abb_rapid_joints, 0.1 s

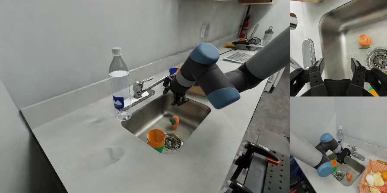R joints -198 -74 131 -181 -93 83, 562 -49 208, 52 -21 -83, -82 13 -55, 54. Camera 250 449 552, 59 -63 -50, -73 -68 -1
MoveAbsJ [-197.5,-74.3,131.2,-181.1,-92.7,82.6], vmax, fine, tool0;
g_MoveTo 54.2;

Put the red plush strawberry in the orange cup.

MoveAbsJ [-194.0,-65.6,125.4,-167.5,-107.6,85.8], vmax, fine, tool0;
g_MoveTo 54.3;
